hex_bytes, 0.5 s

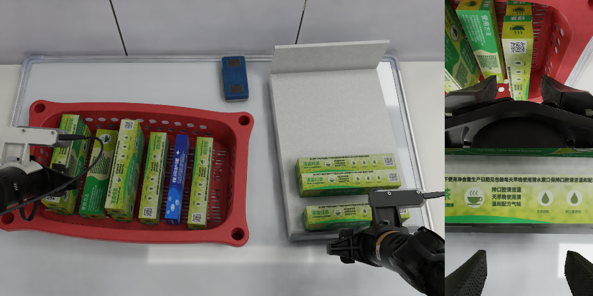R 250 781 190, -2 94 33, 100 1 5, 65. L -314 734 301, 4 86 51, -100 0 8, 55. Camera 868, 0 90 43, 100 0 0

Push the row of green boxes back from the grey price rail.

88780989680580A80458585380E89C7F08007E872C
